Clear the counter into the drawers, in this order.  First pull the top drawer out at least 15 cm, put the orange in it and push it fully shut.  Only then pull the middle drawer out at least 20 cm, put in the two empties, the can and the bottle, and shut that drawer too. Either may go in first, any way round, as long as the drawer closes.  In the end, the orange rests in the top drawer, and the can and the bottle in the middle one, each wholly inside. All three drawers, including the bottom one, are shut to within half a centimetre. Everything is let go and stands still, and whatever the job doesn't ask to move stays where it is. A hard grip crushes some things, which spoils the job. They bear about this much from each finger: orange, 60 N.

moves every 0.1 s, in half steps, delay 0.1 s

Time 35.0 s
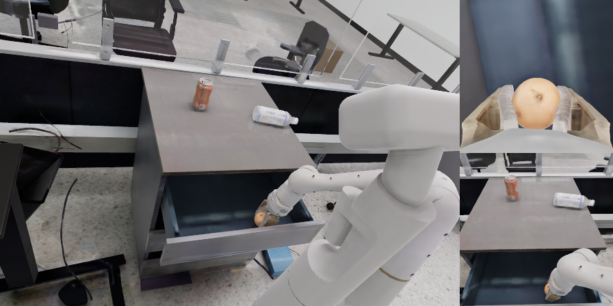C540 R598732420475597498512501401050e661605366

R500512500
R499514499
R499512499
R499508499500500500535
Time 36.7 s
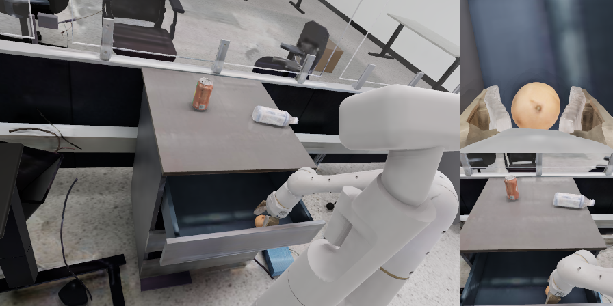C540 R599733420475597497513501401083e661605366

R500472500501498501500
R500472500501496501500
R501470499
R499466499500498500500
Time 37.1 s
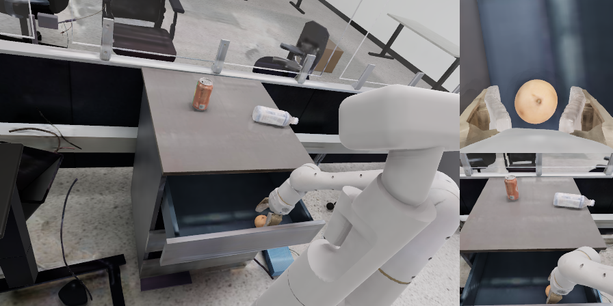C540 R599727420475597497516501401083e662604362

R501466499500496500500
R500466500
R500468500501498501500
R500466500501496501500
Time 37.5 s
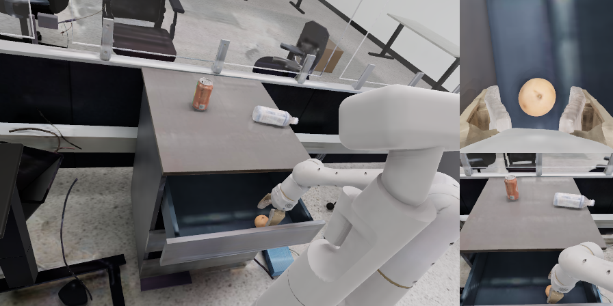C540 R599721420475597496519501402083e661603358

R501476499
R501478499500498500500
R501472496
R501466499501498501500
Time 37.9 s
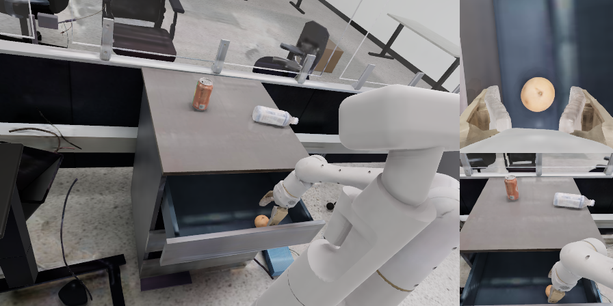C540 R599717419475597495521501402083e661602355

R503466500503496500500
R504468498501496499500
R501468496
R500468497501498501500
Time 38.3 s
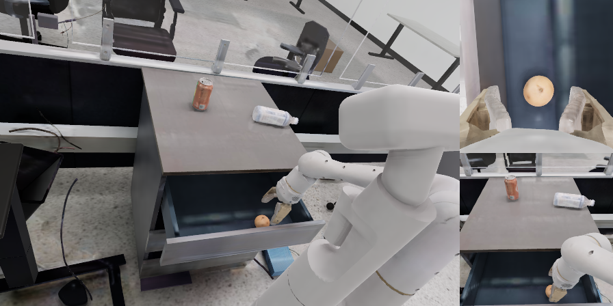C540 R600711418476597495524501403083e661601351

R501466499501496501500
R508472491501496499480
R511476483501498496480
R512478478503500494488
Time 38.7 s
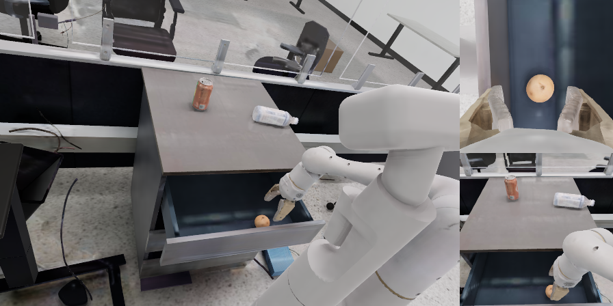C540 R601706417477597495527501404065e660600346

R509478478504498493500
R511480477504498493500
R511480477503498494500
R511480477503498494500
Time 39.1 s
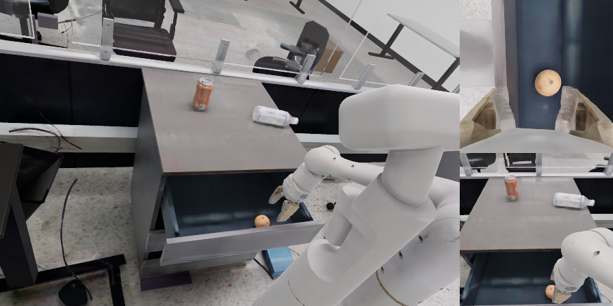C540 R604702413481598496529502404063e659599340

R511486477504500493469
R512492473503500491469
R513496471503500491482
R513498471504500493500
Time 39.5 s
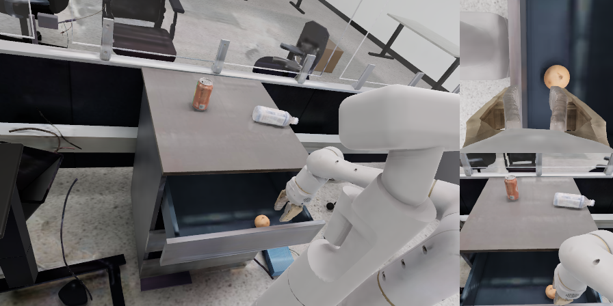C540 R606701408487599498529502404033e657598333

R513496471504500493500
R512496473504500493500
R512496473503502491500
R513496471504502490500
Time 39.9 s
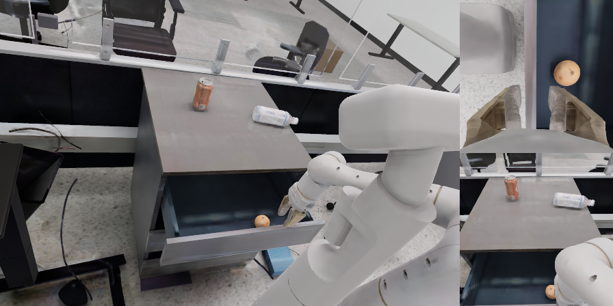C540 R609701402493600500529502404033e655598325

R513500471504500490468
R513502471504500490468
R515504473504500490482
R515504473505500491500
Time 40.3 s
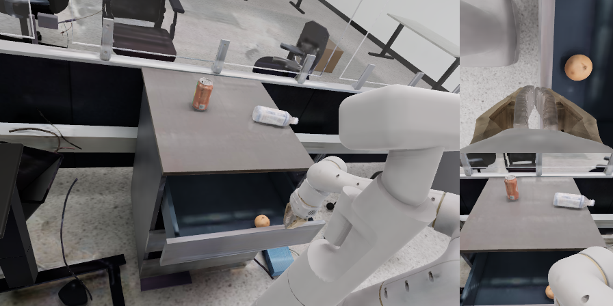C540 R612701397499600502530502405000e653598319

R512504473505502491500
R512502473504502490500
R512502473504500490500
R508502483503500494500
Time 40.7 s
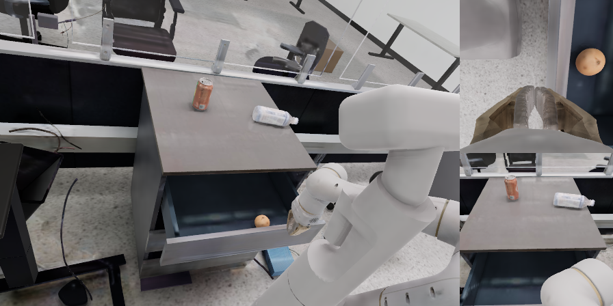C540 R615702392506600505530503405000e650598313

R503512491
R501522493
R503528491
R503528491
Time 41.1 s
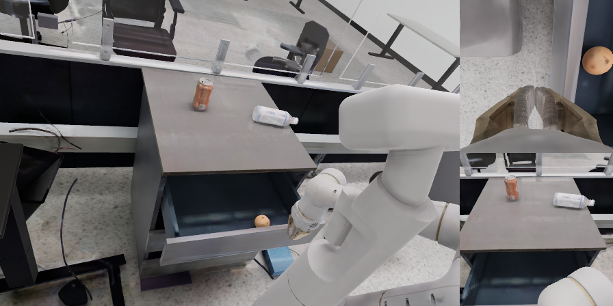C540 R616706391507600506530503405000e649598311

R503530491
R503530491
R500518494
R497518500
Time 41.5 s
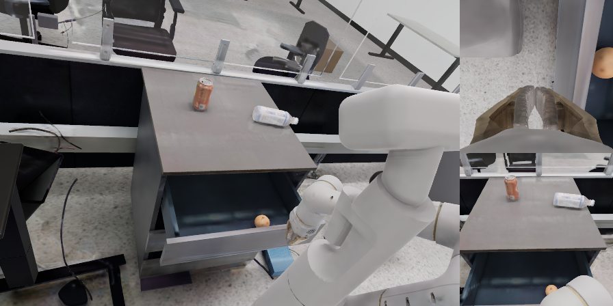C540 R616711389507600505530503405000e649598313

R497524506
R497530506
R497520503
R493514510
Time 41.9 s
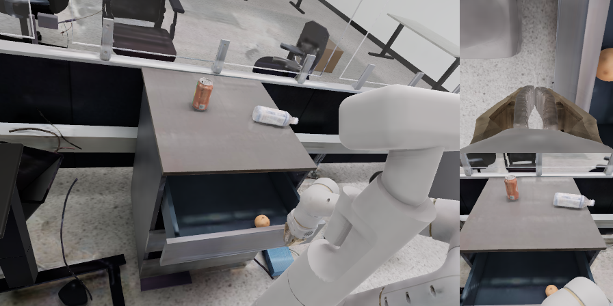C540 R616715390507600505529503404000e651597318

R492512520
R488510524
R488506527
R488504527
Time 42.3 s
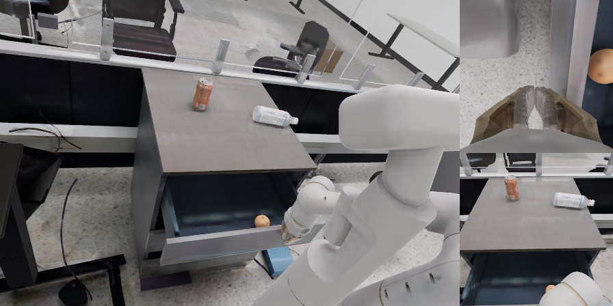C540 R615717395507600505529503404000e653597324

R488502527503500503500
R491502519
R491500519506498503500
R488500527510498504500
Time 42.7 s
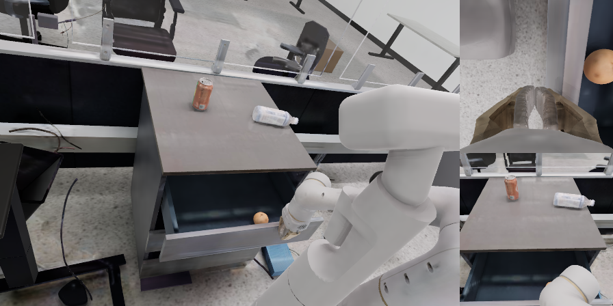C540 R614718399506600507529505405000e654597329

R485500533513500507500
R487500532513500507500
R490502526511498505500
R491502527510498504500
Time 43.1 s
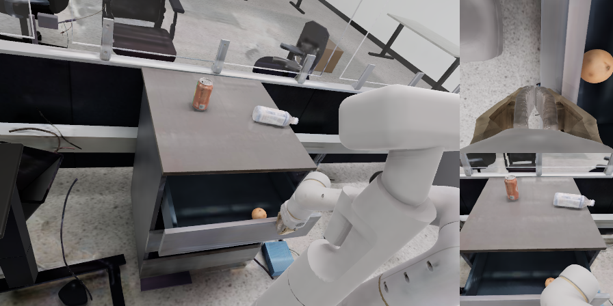C540 R611718405502599516530515406000e654598330

R490500529509500505500
R488500530509500505500
R487500532511500505500
R487500532511498505500
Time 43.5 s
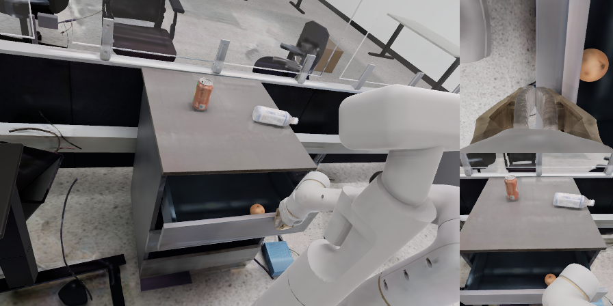C540 R610718411500597522529522407000e655598332

R488500530509498505500
R487502529509500505500
R489500520507500504500
R489500520507498504500
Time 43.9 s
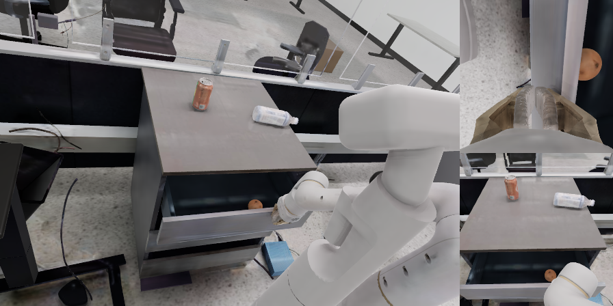C540 R608718416497596528528528408000e655598335

R490502526510498504500
R488502530510498504500
R490500529509500505500
R488500530509500505500
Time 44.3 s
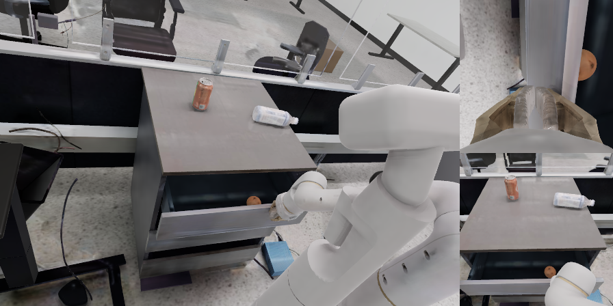C540 R606719422494594534528535410000e656598337

R488500530510498504500
R487502529511498505500
R491502519507500504500
R491502519506498503500
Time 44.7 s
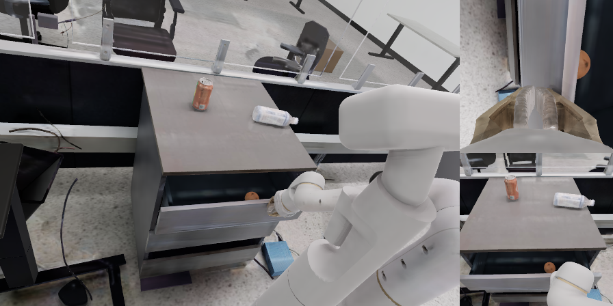C540 R605719427491591541527541413000e656598340

R489500523507498504500
R488500527509500505500
R489500523509500505500
R491500522507498504500
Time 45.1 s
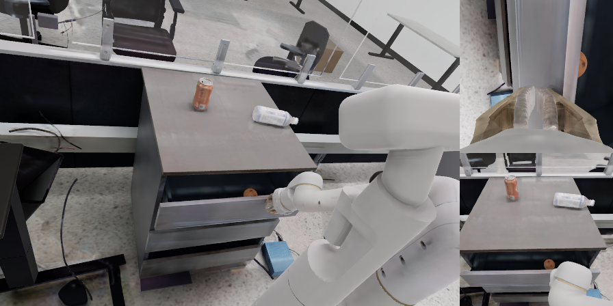C540 R603719432489588546526547416000e656599343

R491500519506498503500
R491500519506500503500
R491500516506500503500
R492500514504498504500
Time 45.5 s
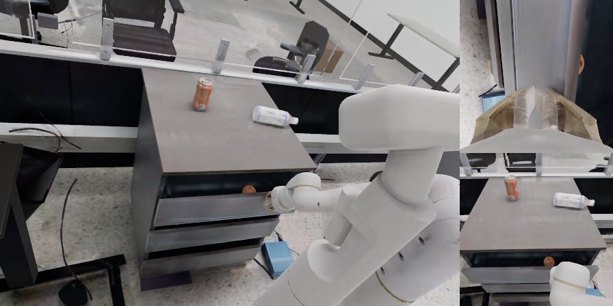C540 R602719436488586550525551418000e657599346

R492500512504498504500
R493500507
R493500507
R492500509501500501500
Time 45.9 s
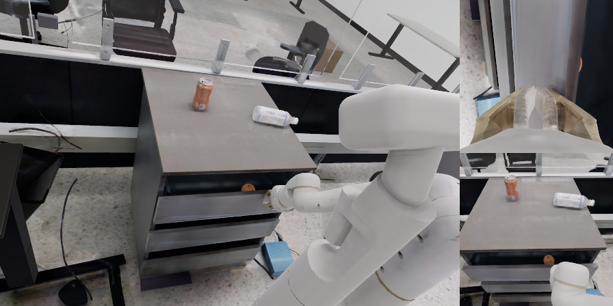C540 R602719437486585551525553419000e657599347

R492498512504500501500
R493498510
R493500510504498501500
R493500510
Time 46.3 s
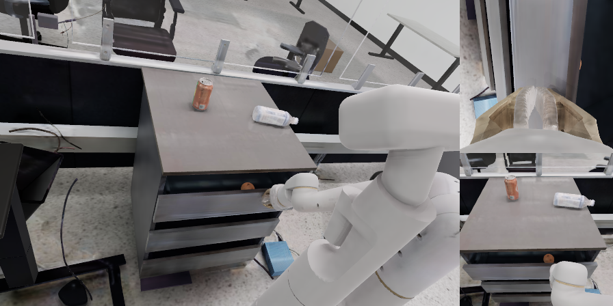C540 R601719440486583553525555420000e657599349

R495500509503498503500
R493500510504500504500
R493498510
R495500509503500503500
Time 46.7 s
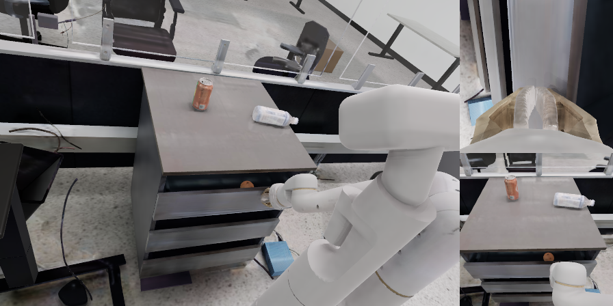C540 R600719442485582555524557422000e657600350

R495498509
R496498504
hold
hold
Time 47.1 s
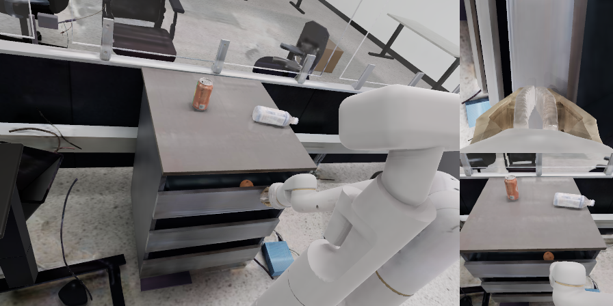C540 R600719443484581556524558422000e657600351

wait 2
R500506492500500500514
R504512481500500500509
R508516474501498499506
R508510483
R509510481501500499516
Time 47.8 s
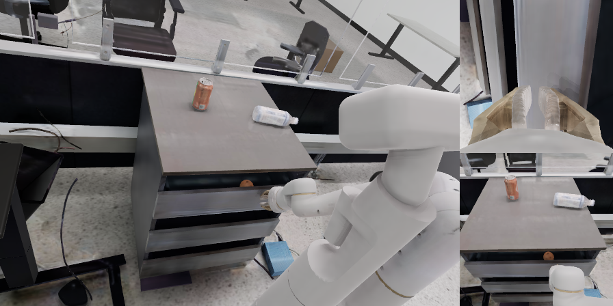C540 R601722439484581556524558422009e657600350

R508514477500500500516
R510518474500500500509
R512518476
R513518474
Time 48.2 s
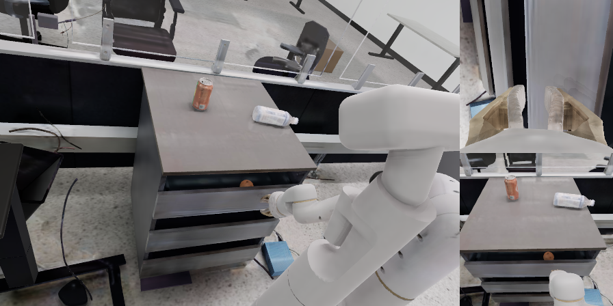C540 R602725435483581556523559422024e657600348

R510518474
R509514478
R509518484500498497521
R508524486501500499521
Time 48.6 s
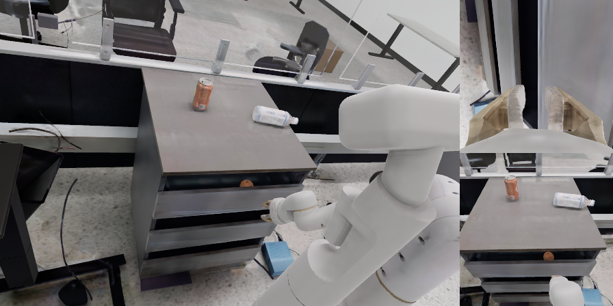C540 R603727431483581557524559423033e656600348

R508530486501500499511
R509532484
R509532484
R509532484
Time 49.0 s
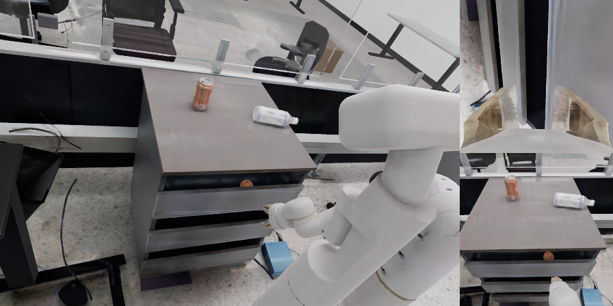C540 R603733429483580557524560423044e657601352

R509532484
R508524488
R505526494500500500519
R506530497501500501519
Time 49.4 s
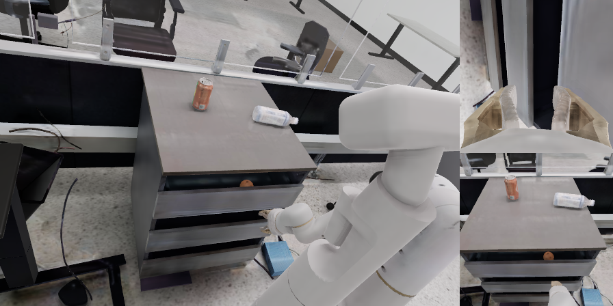C540 R604737428483580558524560424052e658603357

R504536496500500500510
R504536496
R501536496
R501536496
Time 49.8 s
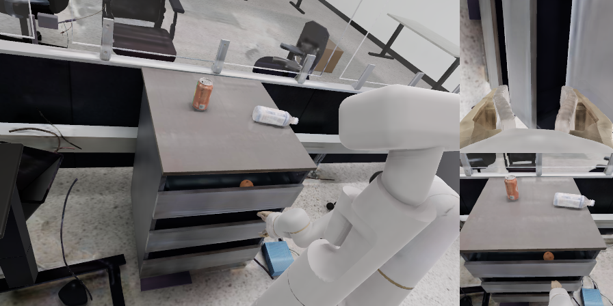C540 R604743428483579559523561424062e660607366

R500534494
R500528494500500500500
R499528501
R497530506
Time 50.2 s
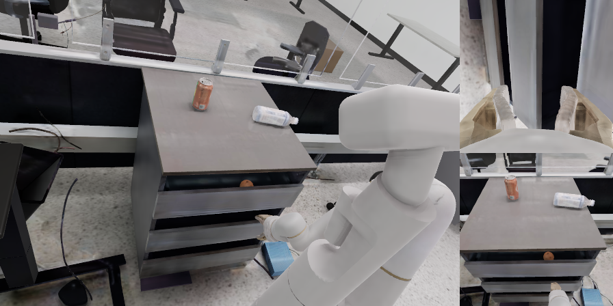C540 R604748428483579559523561424062e662612375

R497532509
R497532509
R497532509
R496532507
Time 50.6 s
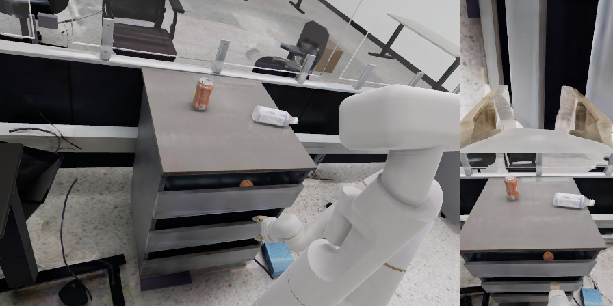C540 R604754431483579559523561424062e663617385

R496532507
R497526506
R497524509
R496524513
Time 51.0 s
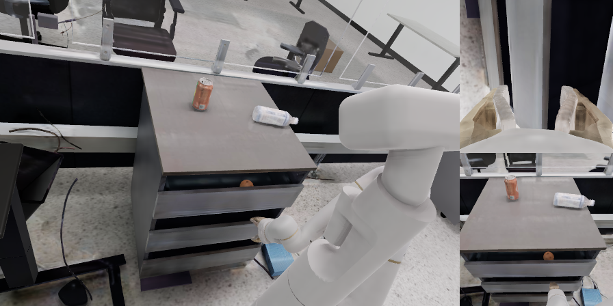C540 R603759433483579559523561424062e663623393

R496528513
R496528513
R496528513
R495526514
